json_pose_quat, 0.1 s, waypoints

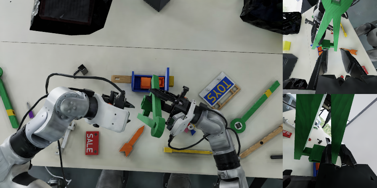R 306 9 173, 32 94 10, 63 -29 72, 16. L 247 58 193, 6 -71 -71, -93 22 -30, 29. Camera 145 19 834, 24 2 -97, 10 -100 0
{"right": {"position": [0.306, 0.009, 0.173], "rotation": [0.157, -0.347, -0.574, -0.725], "gripper": 0.016}, "left": {"position": [0.247, 0.058, 0.193], "rotation": [0.190, 0.529, -0.757, 0.333], "gripper": 0.029}}

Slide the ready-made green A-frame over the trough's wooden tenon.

{"right": {"position": [0.317, 0.003, 0.162], "rotation": [0.181, -0.438, -0.536, -0.698], "gripper": 0.000}, "left": {"position": [0.261, 0.066, 0.192], "rotation": [0.070, 0.459, -0.810, 0.359], "gripper": 0.032}}
